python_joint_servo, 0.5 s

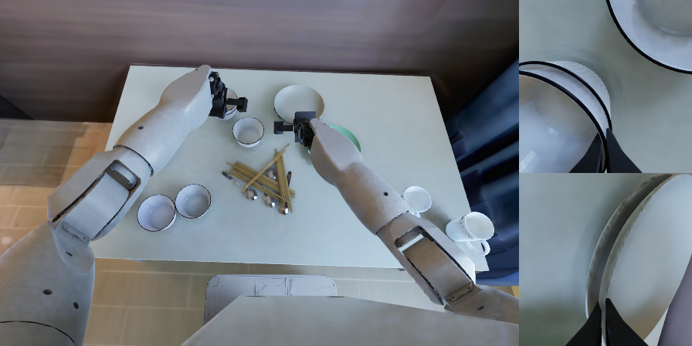R joints -21 -15 38 68 59 -27 35, 694 -98 47, 66 1 -75, 75 2 66, 3. L joints 41 25 -52 -56 -39 14 61, 721 196 75, 23 -3 -97, -96 12 -24, 3. Torso joints -442. Base. Head 0 67. Camera 159 60 841, 39 -1 -92, 1 -100 1
right.servo_j([-0.374, -0.263, 0.671, 1.187, 1.037, -0.466, 0.617])
right.gripper.move(0.003)
left.servo_j([0.722, 0.429, -0.909, -0.977, -0.684, 0.253, 1.069])
left.gripper.move(0.003)
torso.move(-0.442)
base.move(0.000, 0.000, 0.000)
head.move(0.000, 1.162)

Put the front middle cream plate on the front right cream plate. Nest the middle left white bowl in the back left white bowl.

right.servo_j([-0.374, -0.263, 0.671, 1.189, 1.037, -0.466, 0.614])
right.gripper.move(0.014)
left.servo_j([0.726, 0.429, -0.909, -0.980, -0.685, 0.253, 1.068])
left.gripper.move(0.016)
head.move(0.000, 1.164)
